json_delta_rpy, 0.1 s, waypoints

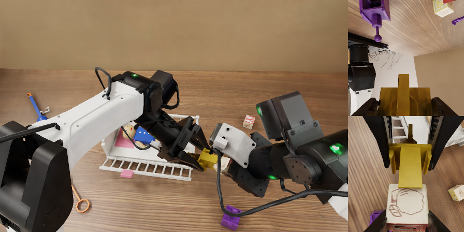R 249 -93 211, 32 44 -84, 90 -43 12, 29. L 282 -39 179, -33 -76 -55, 88 -46 11, 39. Camera 7 -5 703, 60 6 -80, 5 -100 -4

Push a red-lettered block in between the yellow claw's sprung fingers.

{"right": {"position": {"x": 6.8, "y": 10.1, "z": -8.0}, "rotation": {"roll": 0.2, "pitch": 0.5, "yaw": -1.3}, "grip": 0.19}, "left": {"position": {"x": -1.2, "y": -1.2, "z": 2.9}, "rotation": {"roll": -0.7, "pitch": 0.4, "yaw": -0.4}, "grip": 0.30}}
